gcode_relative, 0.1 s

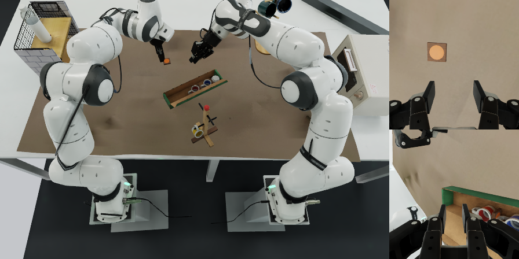R 557 34 174, -34 63 -70, 34 -61 -71, 26. L 645 208 99, 2 -1 -100, -95 -30 -2, 55. Camera -203 21 1079, 40 0 -92, 1 -100 0

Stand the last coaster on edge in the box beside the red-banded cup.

T1 G91 G1 X-1.5 Y3.3 Z-3.4 A0.0 B0.0 C0.0 S25.8
T2 G91 G1 X5.4 Y4.3 Z-4.3 A0.0 B0.2 C-0.2 S59.7
